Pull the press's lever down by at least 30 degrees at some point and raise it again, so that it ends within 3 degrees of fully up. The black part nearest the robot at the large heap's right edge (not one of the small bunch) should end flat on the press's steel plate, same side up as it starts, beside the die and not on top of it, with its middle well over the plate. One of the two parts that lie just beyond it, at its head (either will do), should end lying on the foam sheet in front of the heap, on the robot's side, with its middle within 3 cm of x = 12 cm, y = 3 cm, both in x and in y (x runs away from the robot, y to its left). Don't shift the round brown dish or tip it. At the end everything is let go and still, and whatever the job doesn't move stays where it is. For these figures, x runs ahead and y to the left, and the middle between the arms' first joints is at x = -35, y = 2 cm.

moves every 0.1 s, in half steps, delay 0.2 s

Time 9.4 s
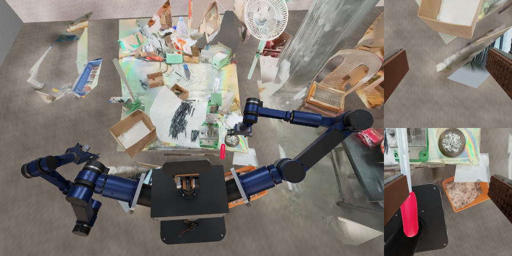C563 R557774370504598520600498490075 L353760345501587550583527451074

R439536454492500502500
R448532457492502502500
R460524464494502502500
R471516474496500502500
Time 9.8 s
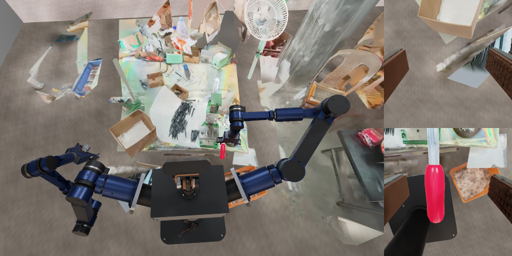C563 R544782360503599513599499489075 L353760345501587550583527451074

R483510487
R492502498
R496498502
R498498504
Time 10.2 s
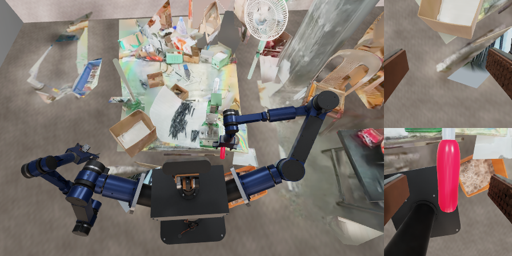C563 R540784356502599511599499489075 L353760345501587550583527451074

R498500504
R498500504
R498498504
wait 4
R500510498 L488496503500498502500
R500520496500502500500 L478492505500496506500
R502524494 L476490505500496506500
R502518494 L482494505
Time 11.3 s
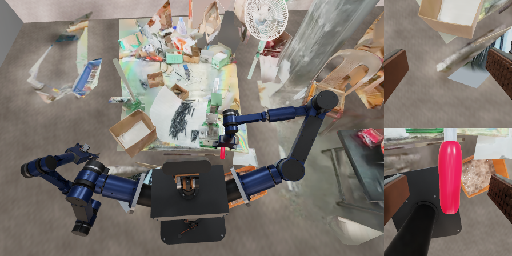C563 R540786356502599511599500488075 L351759345499587550583529452074

R500518496498500500479 L482492505500498506500
R500522498500500500479 L478488505500496506500
R502524498500500500485 L474488504500498506500
R502518498 L480490505502498506500
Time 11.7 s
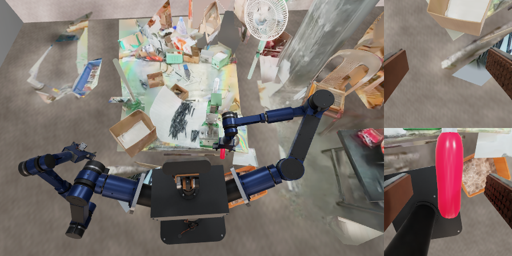C563 R540790356502599511599500487054 L347757346495587550583532454074

R502520498500500500490 L484488507
R500524500500500500490 L481484509502498504500
R500518500500500500492 L482488505
R500510498500500500479 L482488503500500504500
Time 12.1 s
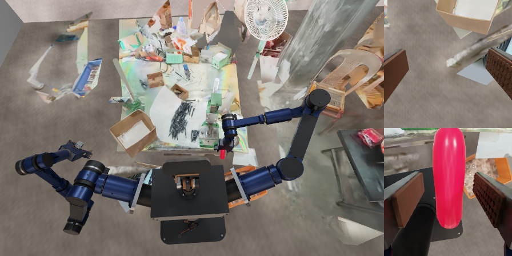C563 R540795355502599511599500488043 L342754347491586550583535456074

R500506500500500500480 L480484507502498506500
R502502500500500500487 L486486507
R500500500500500500494 L486488505502500504500
R500500500500500500494 L482484507502500504500
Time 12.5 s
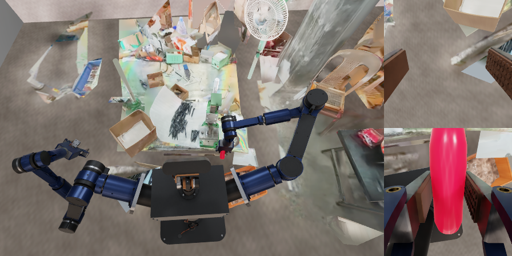C563 R540796355502599511599500488029 L339752348487585551582538457074

R500500500500500500494 L488486505
R500512502504500500504 L486486503502498504500
R500522504508500498500 L482482507
R500524502508500498500 L481478509502498504500
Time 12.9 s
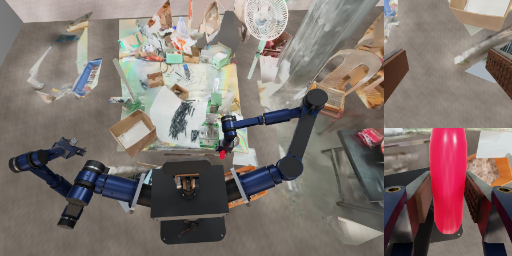C563 R540797356502599512599500488029 L335749349485584552581541458074

R500520502508500498500 L484484505
R500520504508500498500 L484482503502498504500
R500522506510500501500 L482480503504496504500
R500524504510500501500 L481478509504498504500
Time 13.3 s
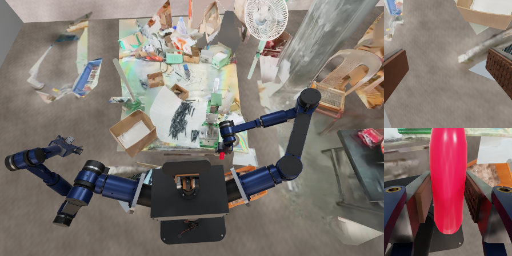C563 R540802356503598519599500487029 L331745350481584552581543459074

R500524504508500498500 L482478507504498504500
R500522504508500498500 L484482503
R500522504508500498500 L484480507504498502500
R500522506510500499500 L480480505504496502500
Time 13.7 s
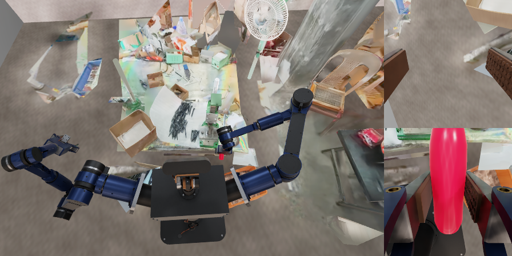C563 R540807358503597526599500487029 L328741352479582554580546462074

R500524508510500501500 L482478505506494502500
R500524508510500501500 L480478505506496502500
R500524508510500499500 L480480505504496502500
R500520502506500498500 L486482505504496500500
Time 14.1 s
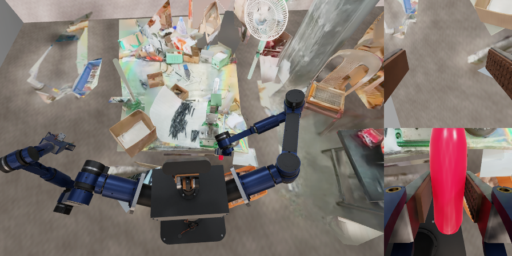C563 R540812360503594533599501487029 L323737352475580555580549466074

R500520506506500498500 L482484503504496500500
R502522508508500498500 L478484505508494500500
R499522510510500501490 L478484505508494500500
R500522508510500501490 L480482507508494498500
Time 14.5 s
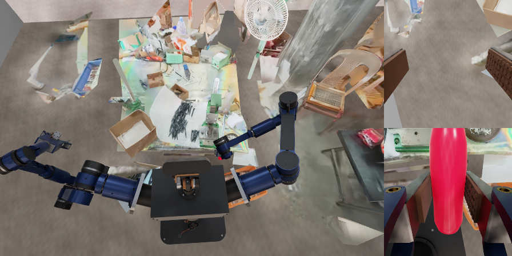C563 R540816362504592539599501487029 L318733353472577557581551471074

R502524508510500499504 L478482505506494500500
R502524506508500498500 L480484505506494500500
R499522510510500499500 L480486505508494498500
R501524514510502499500 L480488507510494497500
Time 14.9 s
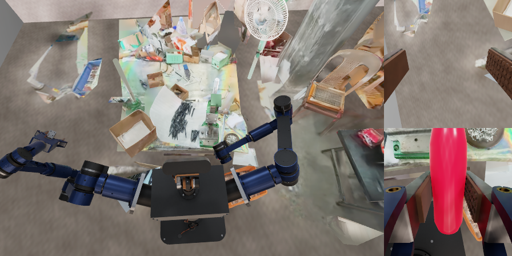C563 R540820364505589546599501487029 L314730354470575559582552477074

R499526512510500501500 L479488509512492495500
R501524514512500499500 L481488509510494495500
R501524512510502499500 L483488509510494495500
R499524512510500501500 L487492509510494495500
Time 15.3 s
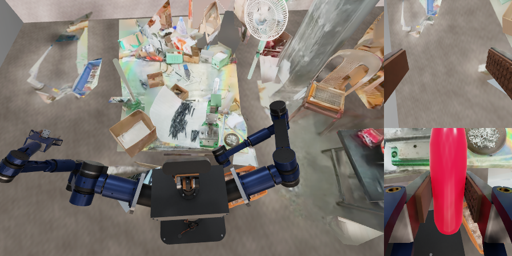C563 R541826367506584554599502487029 L309727355468571563584551485074

R501524514510500499500 L495498514510496493500
R503524514510502499500 L497500514513496491500
R501522512510500499500 L497500514513496491500
R502516506506500498500 L501498512508498492500
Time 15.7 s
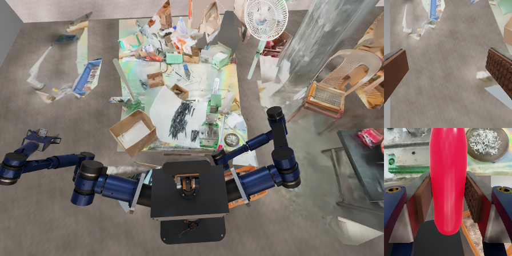C563 R541830371507580560599502487029 L307727357470568566587548491074

R502516508506500500500 L499498512508498496500
R501518518510500501500 L495498512508496496500
R503522518512502499500 L499498516510496493500
R503514510508502498500 L498498508506498496500
